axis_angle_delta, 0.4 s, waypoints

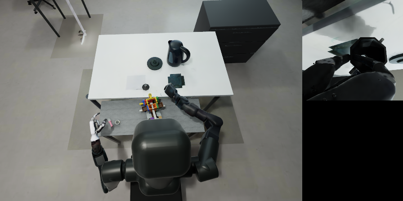R 574 -138 69, 64 -29 -71, 45 89 4, 1, tips 0 105 163, -1 133 177, -10 98 117, -31 99 119, -48 100 120. L 330 376 161, 71 -70 2, 63 65 42, 52, tips -7 103 160, -6 177 167, 8 110 110, 33 113 109, 41 114 111. Camera 40 24 1092, 40 1 -92, -2 -100 -2

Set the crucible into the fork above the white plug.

right position: -6.2 5.2 8.0; rotation: 0.38 0.92 0.05 22.9; gripper: 0.0
left position: 0.0 -0.2 -0.7; rotation: 0.88 0.23 -0.42 25.6; gripper: 5.0; thumb: 0.0 0.0 0.0; index: 0.0 0.1 0.0
